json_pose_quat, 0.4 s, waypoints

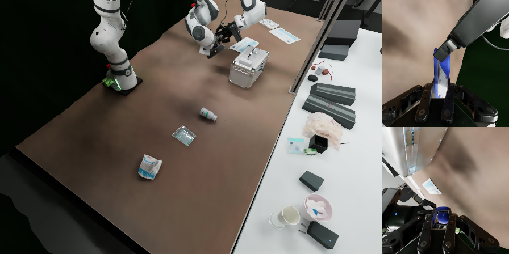R 404 -32 173, -4 80 -60, -64 -48 -60, 34. L 364 32 169, -73 -35 -58, -51 -29 81, 32. Camera 860 -1137 868, -29 50 -81, 86 51 1
{"right": {"position": [0.404, -0.032, 0.173], "rotation": [0.415, -0.843, 0.298, 0.172], "gripper": 0.034}, "left": {"position": [0.364, 0.032, 0.169], "rotation": [0.382, 0.763, -0.458, -0.250], "gripper": 0.032}}

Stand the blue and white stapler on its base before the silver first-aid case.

{"right": {"position": [0.404, -0.032, 0.171], "rotation": [0.413, -0.843, 0.298, 0.171], "gripper": 0.000}, "left": {"position": [0.401, 0.048, 0.198], "rotation": [0.380, 0.764, -0.459, -0.249], "gripper": 0.058}}
